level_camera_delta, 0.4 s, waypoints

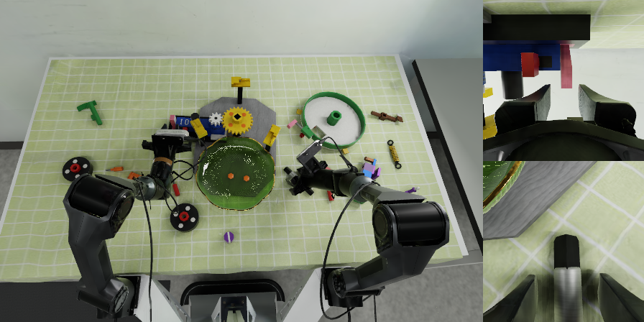R 198 852 329, -37 85 38, 74 2 67, 45. L -194 783 458, 3 24 97, -100 0 4, 30. Camera 868, 3 91 41, 100 -3 0

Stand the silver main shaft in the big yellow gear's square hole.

R500500500500500500455 L500500500500500500501
